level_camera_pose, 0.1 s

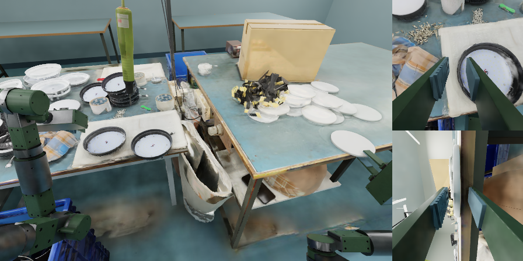R 635 519 474, -7 0 100, 0 100 0, 31. L -423 427 519, -3 78 62, 100 -3 8, 26. Base. Head 0 40. Camera 522, 0 64 77, 100 0 0
R659630369493500600500600500031 L394607380497578562600497508026 B500500500 E500500

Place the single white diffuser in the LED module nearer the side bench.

R659629369493500600500600500000
